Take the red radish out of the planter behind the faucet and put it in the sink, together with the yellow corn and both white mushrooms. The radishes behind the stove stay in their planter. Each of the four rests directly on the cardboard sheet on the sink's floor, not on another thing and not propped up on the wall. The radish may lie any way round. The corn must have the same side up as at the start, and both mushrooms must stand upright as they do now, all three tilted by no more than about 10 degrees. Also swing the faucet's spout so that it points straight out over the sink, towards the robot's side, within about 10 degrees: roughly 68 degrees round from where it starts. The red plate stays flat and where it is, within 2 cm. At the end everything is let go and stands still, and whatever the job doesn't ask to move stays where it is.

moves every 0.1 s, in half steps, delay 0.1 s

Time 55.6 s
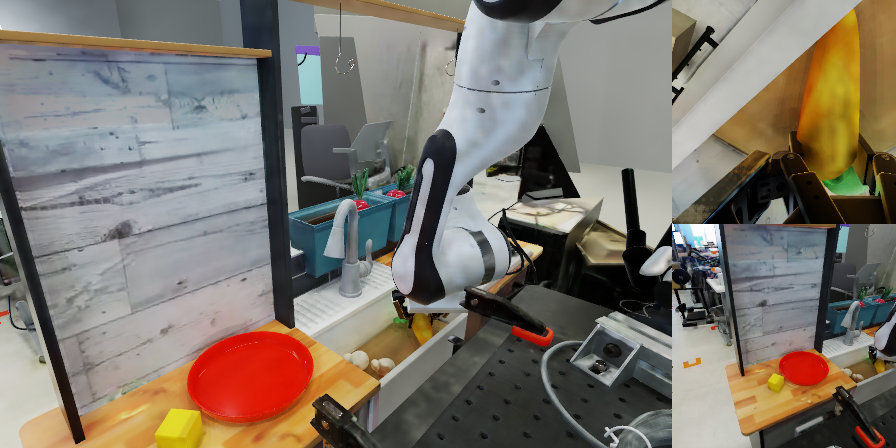C519 R545621425501595531400502498039e556470345

R495518509507498505490
R493514508507498505490
R493510508507498505490
R493508508507498505490
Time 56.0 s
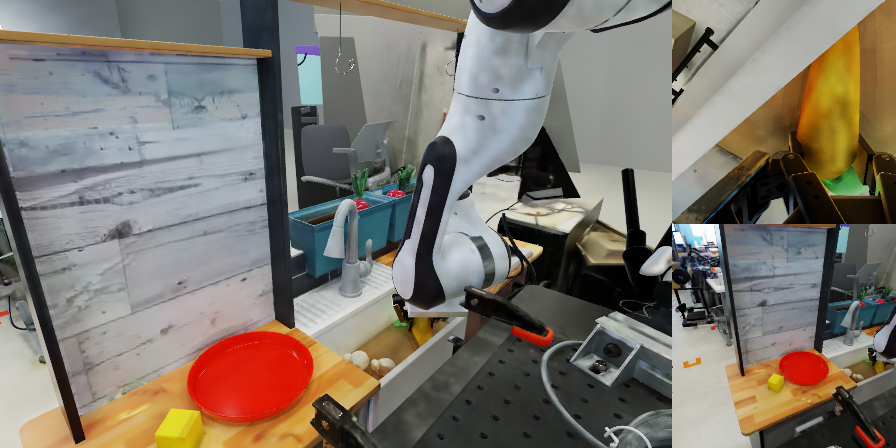C519 R546623425501595531400502498039e556472345

R494506506507498505490
R494506506507498505490
R496506505508498503490
R499506504
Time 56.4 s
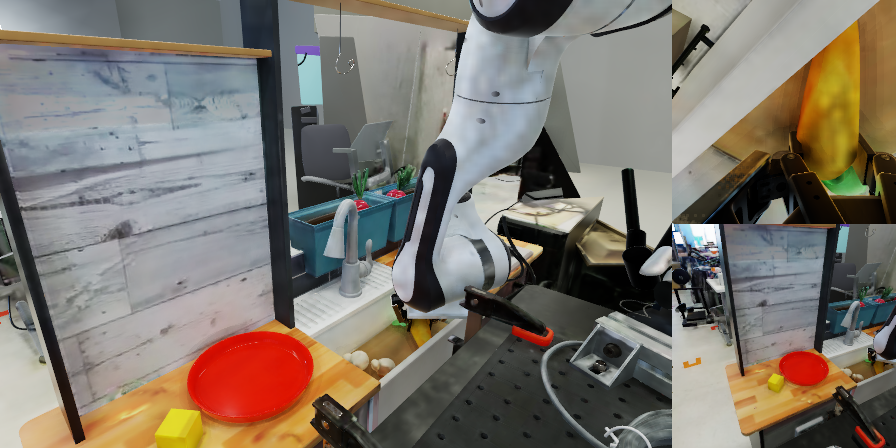C519 R545623425499594533400500497039e556473345

hold
hold
hold
hold
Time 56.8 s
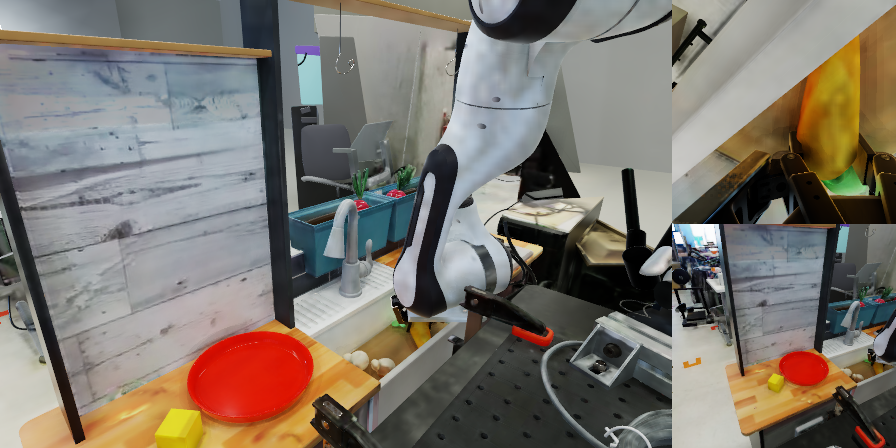C519 R545624425499594534400500496039e556474345

R500500500500500500514
R500500500500500500514
R500500500500500500514
R500500500500500500509
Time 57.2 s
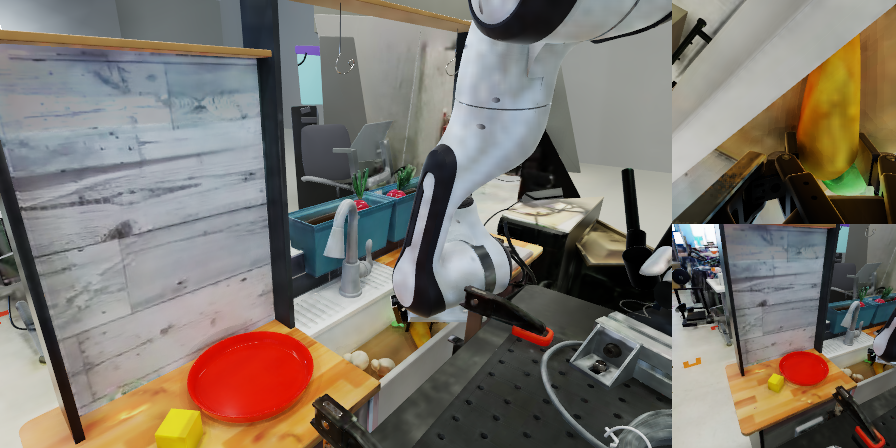C519 R545624426499594534400500496049e556474345

hold
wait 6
R501464498
R501430498
R514386490
